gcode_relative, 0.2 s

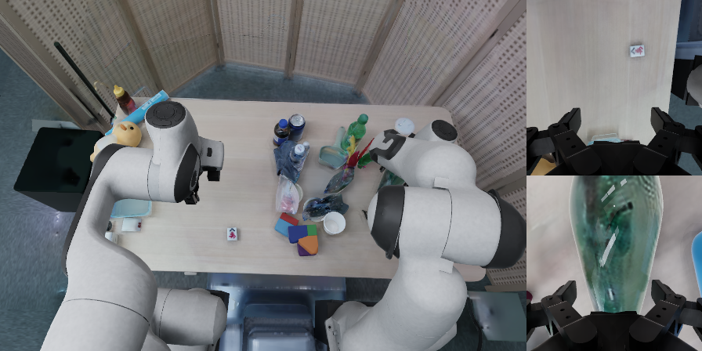R 489 -386 63, 0 0 -100, -52 -86 0, 85. L 324 246 294, -3 1 -100, -100 -6 3, 80. Camera 39 54 1104, 37 2 -93, 8 -100 1

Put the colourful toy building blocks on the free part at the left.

T1 G91 G1 X-5.0 Y2.7 Z29.2 A-0.1 B-0.1 C0.6 S85.0
T2 G91 G1 X-5.1 Y-15.2 Z-6.1 A-0.1 B-0.2 C5.0 S80.0
